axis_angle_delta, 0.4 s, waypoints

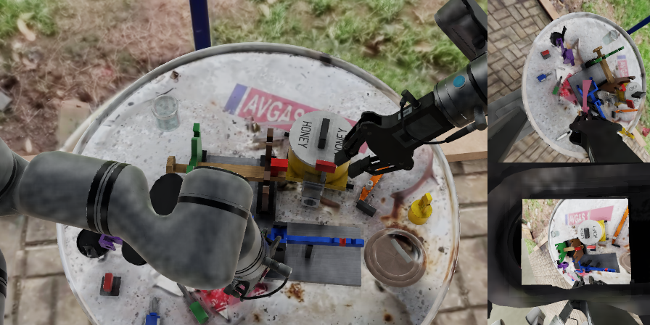R 396 -88 208, -10 66 -74, -28 -73 -62, 19. L 286 20 110, 23 -14 -96, 83 -49 26, 11. Camera 12 29 846, 51 2 -86, 4 -100 0

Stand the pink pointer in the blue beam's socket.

right position: 0.0 0.9 0.0; rotation: 0.23 -0.69 0.68 47.6; gripper: 2.0
left position: 3.8 -0.3 4.5; rotation: 0.19 -0.36 -0.91 45.7; gripper: 0.0
